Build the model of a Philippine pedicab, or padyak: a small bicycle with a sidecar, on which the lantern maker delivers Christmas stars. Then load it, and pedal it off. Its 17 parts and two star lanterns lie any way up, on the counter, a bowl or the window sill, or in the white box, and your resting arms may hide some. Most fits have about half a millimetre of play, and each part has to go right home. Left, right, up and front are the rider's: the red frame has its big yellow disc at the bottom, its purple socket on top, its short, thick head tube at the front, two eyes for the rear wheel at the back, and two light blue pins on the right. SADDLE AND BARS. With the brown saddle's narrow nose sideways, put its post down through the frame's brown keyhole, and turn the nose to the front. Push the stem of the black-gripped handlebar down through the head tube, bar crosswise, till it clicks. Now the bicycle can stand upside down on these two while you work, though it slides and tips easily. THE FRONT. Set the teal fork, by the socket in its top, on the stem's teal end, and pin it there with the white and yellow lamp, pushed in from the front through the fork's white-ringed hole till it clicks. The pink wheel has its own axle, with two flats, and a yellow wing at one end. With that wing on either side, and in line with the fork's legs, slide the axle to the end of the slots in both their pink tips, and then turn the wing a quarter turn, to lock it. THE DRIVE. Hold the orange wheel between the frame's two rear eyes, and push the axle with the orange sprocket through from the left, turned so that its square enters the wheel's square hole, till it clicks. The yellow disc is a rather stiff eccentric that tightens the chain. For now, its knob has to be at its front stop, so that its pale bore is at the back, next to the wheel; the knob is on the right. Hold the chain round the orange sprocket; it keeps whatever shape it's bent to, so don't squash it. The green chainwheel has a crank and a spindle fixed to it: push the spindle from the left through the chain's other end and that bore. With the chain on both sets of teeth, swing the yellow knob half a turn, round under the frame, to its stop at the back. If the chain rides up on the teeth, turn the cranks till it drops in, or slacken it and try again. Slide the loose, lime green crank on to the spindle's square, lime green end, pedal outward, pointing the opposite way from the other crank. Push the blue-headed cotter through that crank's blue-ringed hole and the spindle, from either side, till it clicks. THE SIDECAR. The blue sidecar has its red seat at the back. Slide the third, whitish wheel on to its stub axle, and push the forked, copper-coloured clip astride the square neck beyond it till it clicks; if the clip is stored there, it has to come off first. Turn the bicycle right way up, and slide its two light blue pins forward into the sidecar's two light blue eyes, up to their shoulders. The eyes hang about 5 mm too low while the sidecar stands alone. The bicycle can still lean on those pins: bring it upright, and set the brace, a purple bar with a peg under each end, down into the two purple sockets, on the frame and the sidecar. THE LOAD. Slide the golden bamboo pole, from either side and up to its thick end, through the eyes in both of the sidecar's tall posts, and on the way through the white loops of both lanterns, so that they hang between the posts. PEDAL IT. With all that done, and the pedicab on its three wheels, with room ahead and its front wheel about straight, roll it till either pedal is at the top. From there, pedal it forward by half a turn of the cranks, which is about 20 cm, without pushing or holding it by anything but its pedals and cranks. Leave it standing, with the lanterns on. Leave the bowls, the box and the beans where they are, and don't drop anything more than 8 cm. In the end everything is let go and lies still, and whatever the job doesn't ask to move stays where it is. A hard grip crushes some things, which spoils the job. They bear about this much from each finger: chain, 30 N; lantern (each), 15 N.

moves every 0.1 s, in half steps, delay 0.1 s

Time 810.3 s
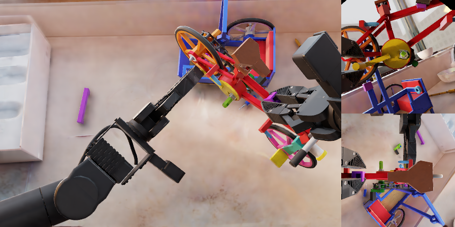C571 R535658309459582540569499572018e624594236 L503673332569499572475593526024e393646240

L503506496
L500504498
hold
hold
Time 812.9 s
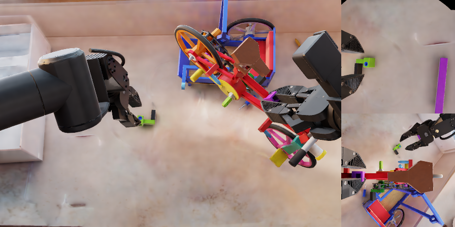C571 R535658309459581541569499572018e624594236 L466718323517599498504501600040e403612274

L499512496
hold
hold
L502510500
L504520501
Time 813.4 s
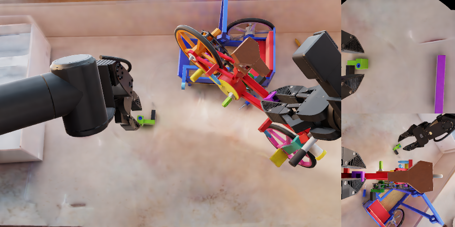C571 R535658309459581541569499572018e624594236 L466719323515599498505502600040e406614275

L505522497
L503514496
L502512498
L504512501
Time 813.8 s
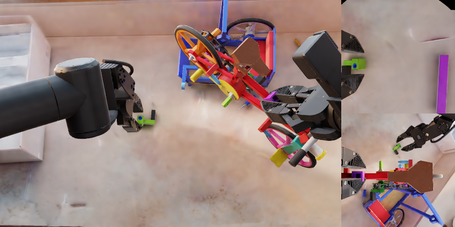C571 R535658309459581541569499572018e624594236 L466723323515599498505502600040e407616275

L502514498
L502516498
L502516498
L502510498500500500460
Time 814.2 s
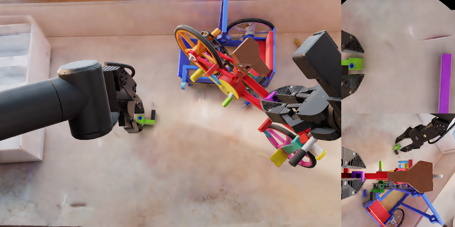C571 R535658309459581541569499572018e624594236 L466726323515599498505502600040e408617275

L502502500500500500460
L502500500500500500470
L500500500500500500479
L500500500500500500479
